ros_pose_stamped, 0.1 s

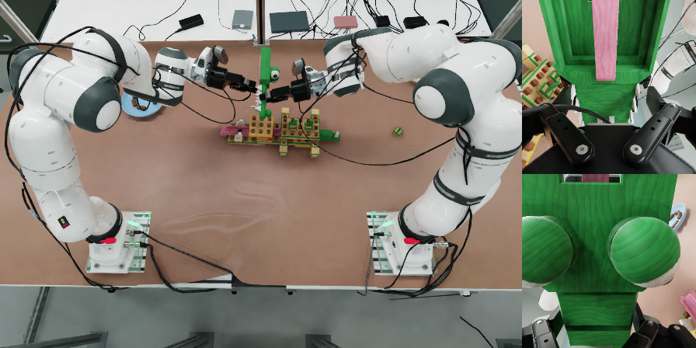R 404 -5 260, -18 98 -11, 50 -1 -87, 78. L 436 8 283, -24 -96 -11, -49 2 87, 88. Camera -268 -27 1087, 42 2 -91, 0 -100 -2
right_pose: {position: {x: 0.4041, y: -0.0054, z: 0.2602}, orientation: {x: -0.702, y: -0.252, z: -0.110, w: 0.657}}
right_gripper: {position: 0.0782}
left_pose: {position: {x: 0.4359, y: 0.0079, z: 0.2829}, orientation: {x: 0.694, y: -0.273, z: 0.084, w: 0.661}}
left_gripper: {position: 0.0882}

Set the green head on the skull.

right_pose: {position: {x: 0.4011, y: -0.0076, z: 0.2574}, orientation: {x: -0.702, y: -0.256, z: -0.107, w: 0.656}}
right_gripper: {position: 0.0378}
left_pose: {position: {x: 0.4433, y: 0.0521, z: 0.3000}, orientation: {x: 0.701, y: -0.275, z: 0.086, w: 0.652}}
left_gripper: {position: 0.0886}
